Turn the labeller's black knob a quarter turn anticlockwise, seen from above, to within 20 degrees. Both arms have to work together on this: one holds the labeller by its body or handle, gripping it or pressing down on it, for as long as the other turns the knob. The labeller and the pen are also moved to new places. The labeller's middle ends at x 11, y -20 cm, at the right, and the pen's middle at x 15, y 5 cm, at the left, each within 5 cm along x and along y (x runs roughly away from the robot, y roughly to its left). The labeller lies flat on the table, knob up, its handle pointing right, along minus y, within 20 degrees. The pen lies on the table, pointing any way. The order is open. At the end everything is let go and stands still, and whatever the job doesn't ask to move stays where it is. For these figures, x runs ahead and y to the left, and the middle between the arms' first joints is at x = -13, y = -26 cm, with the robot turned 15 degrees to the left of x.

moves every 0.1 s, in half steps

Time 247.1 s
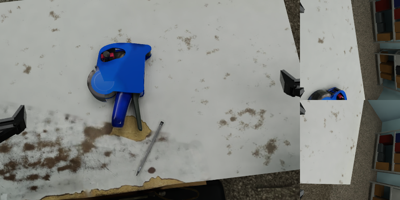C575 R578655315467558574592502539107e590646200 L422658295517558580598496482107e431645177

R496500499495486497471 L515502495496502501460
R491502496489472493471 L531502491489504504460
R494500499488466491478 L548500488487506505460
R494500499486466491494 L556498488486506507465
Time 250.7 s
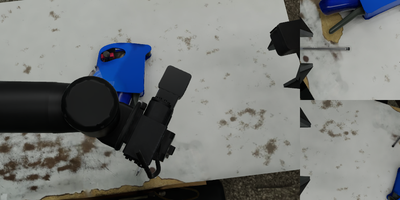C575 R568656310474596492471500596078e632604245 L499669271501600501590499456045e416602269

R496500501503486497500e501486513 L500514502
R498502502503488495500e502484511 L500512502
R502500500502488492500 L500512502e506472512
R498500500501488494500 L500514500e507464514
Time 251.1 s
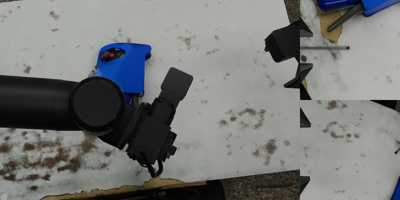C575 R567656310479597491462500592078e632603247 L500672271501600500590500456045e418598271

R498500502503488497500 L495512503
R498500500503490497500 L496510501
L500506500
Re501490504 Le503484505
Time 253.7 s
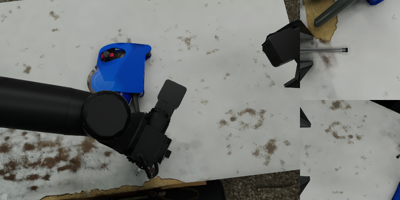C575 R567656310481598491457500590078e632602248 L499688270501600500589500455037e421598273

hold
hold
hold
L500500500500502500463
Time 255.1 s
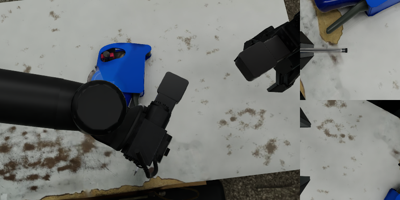C575 R555657307488599492446500584078e626609255 L498675270500600500589500455008e418591273

R440500484503482495500e474502541 L480454514
R435498487508480494500 L461458518
R434500483505478495500 L458462521
R434502483505478495500 L454476522e464464479
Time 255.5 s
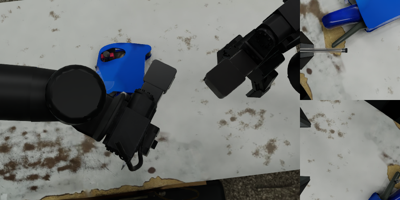C575 R544657304493600494435500576078e619611263 L491668273500600500589500454008e412585270

R432502485508478494500e457500552 L445488525e461472475
R435502481505480495500e459490552 L443494526
R438498486508480494500 L443498526
R432500485508478494500 L439500527
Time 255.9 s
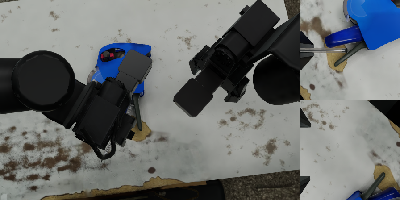C575 R530657301498600499425500566078e610612272 L480667278501600500589500454008e405581265

R434502483505480495500 L443500526
R436502485505480495500e448482550 L445498526500496502494
R432502485508478494500e443472553 L440498528
R441498489510480494500 L443500526e472504469
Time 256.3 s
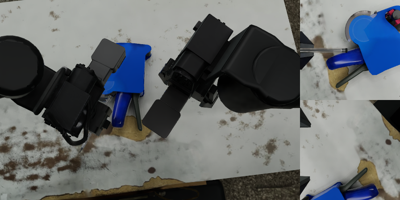C575 R517658297502600503416500554078e599610281 L468666283500600500589500455008e399579259

R440500486507480495500 L443500526e472508469
R434502485510478494500 L441500526
R436502485509480496500e436468539 L445500525
R438502484507480495500e438458539 L445502526
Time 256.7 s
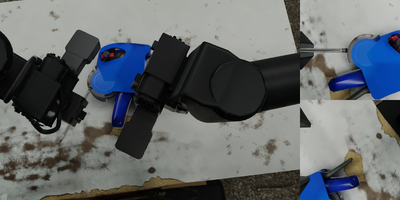C575 R504658294504600509409500542078e586608287 L457667287500600499589500455008e394580254

R437498490512478494500 L442504528
R438502486509480496500 L445504526
R438506486509480498500e434468522 L452520522
R433508487509478498500e427460522 L454536520
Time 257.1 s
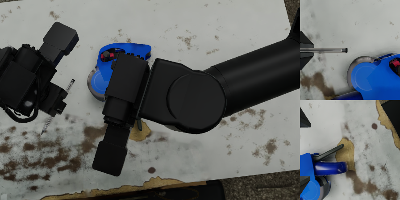C575 R491659290504599516404499528078e573603292 L446670292500600500589500455008e392581251

R441504491511480496500 L462538514
R457518492509484496500 L480542508
R469530493507486497500e462482506 L493544503
R479530495504488499500e470478506 L498542500
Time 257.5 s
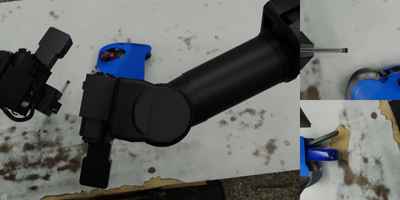C575 R482663288503598521401499516078e563599294 L442678294500600500589500455008e392585251

R484520500507490497500 L498536500e502528498
R488516499504492499500 L498526500e500524498
R492516498502494498500 L500522498
R498514500502496498500 L500518500
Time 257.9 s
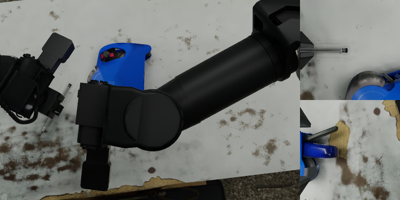C575 R481666289503597524401500512078e560598294 L442684293500600500589500455008e393589251

R498514500 L502514500
R498512498502496500500e495490503 L500512502
R498512500e495490503 L500514502
R500510500502496498500 L500514500
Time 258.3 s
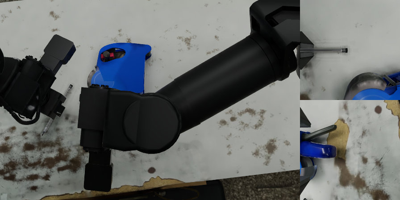C575 R481669289502597525400500510078e560597294 L442686294500600500589500455008e393590251

R498510498502496500500 L500514500
R498506500 L500510500
L500504500
hold
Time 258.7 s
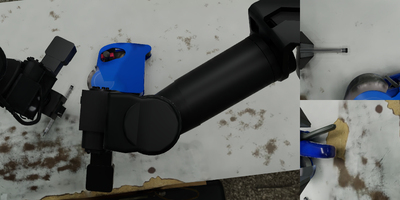C575 R481670289502597526400500508078e560597294 L442687294500600500589500455008e393590251

hold
hold
R500514500500498500465 L500502500500498500526
R502524502500500500465 L500502500500498500526
R503540503498502498475 L500500500500500500519
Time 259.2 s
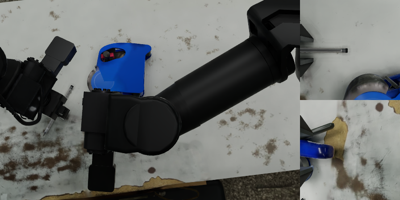C575 R481673289501597526400499508048e560599294 L442688294500600500590500456029e393590251

R502550502500502498492 L500498500500500500505
R502552498 L500482500
R503548497 L500466500
R502530498e507532489 L500472502
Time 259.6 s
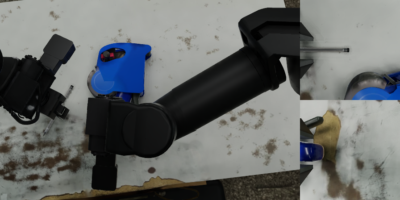C575 R481682289502596527400500508044e559603292 L442684293500600500590500456032e393589251

R500514500e509528490 L499474504
R500510498 L500472500
R500508502 L500472502
R500506502 L500478502
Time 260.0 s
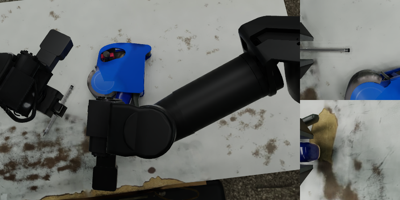C575 R481684289502596526400500508044e559607291 L442680293500600500590500456032e392587250

R500504502 L500482502
R500504500e507514495 L500484502
R500504500e508516494 L500484500
R502506500 L500486500
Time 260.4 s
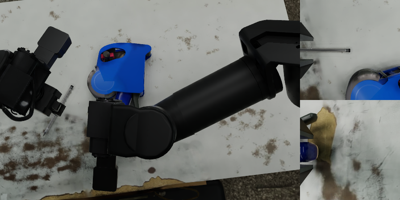C575 R481685288502596526400500508044e560609290 L442677294500600500590500456032e392586250

R502504502 L500486500
L500488500
L500492502
hold
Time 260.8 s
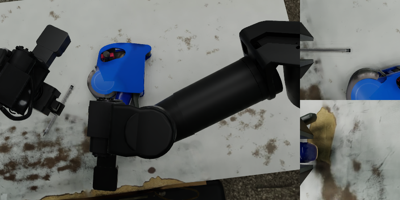C575 R481686289502596526400500508044e560609290 L442676294500600500590500456032e392585250

hold
hold
R500500500500500500460
R500500500500500500460
R500500500500500500469
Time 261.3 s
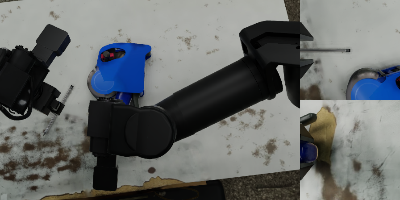C575 R481686289502596526400500508031e560609290 L442675294500600500590500456032e392585250

R500500500500500500470
R500500500500500500470
R500500500500500500470
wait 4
R502490500500498500490 L507496495500502500500
R502478498500496500490 L512492492500506500500
R511472496500486500490 L519488490500508500500
R517470496500476502490 L523484489500510500500
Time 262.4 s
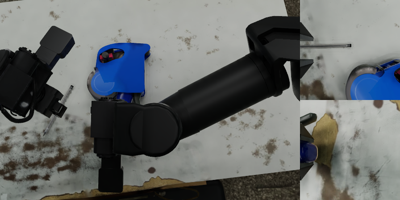C575 R483683287501597525400501501031e563607291 L444673292500600500588500452032e392584250

R528476496500468502490 L530480486500514498500
R534480493502462502490 L533476483500516500500
R537488492502462500490e552478504 L537472482500518500500
R537494492502462500490e549480503 L537472480502520500500
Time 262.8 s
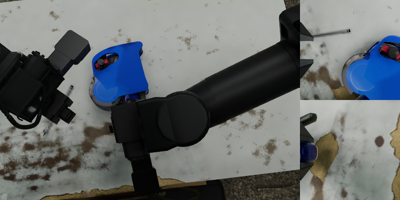C575 R490680285494597524403500474031e573601293 L451668288500600500582500443032e393582253

R535496491502462500490 L537474480502518500500
R537494492502462500490 L539474480500518500500
R536494494502462500490 L540478478500518500500
R538494494502462500490 L540480478500518500500
